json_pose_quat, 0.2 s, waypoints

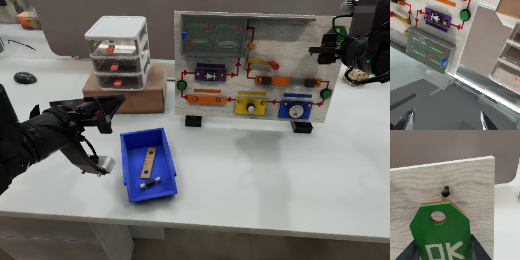R 529 -265 257, 96 -2 -27, -2 -100 0, 44. L 320 205 229, 88 -45 -13, 37 85 -37, 58. Camera -30 33 483, 74 3 -67, 5 -100 1
{"right": {"position": [0.529, -0.265, 0.257], "rotation": [0.008, 0.796, -0.010, 0.605], "gripper": 0.044}, "left": {"position": [0.320, 0.205, 0.229], "rotation": [0.599, 0.030, 0.752, -0.273], "gripper": 0.058}}

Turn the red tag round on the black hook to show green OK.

{"right": {"position": [0.544, -0.267, 0.257], "rotation": [0.008, 0.794, -0.011, 0.608], "gripper": 0.033}, "left": {"position": [0.321, 0.204, 0.225], "rotation": [0.591, 0.032, 0.758, -0.275]}}
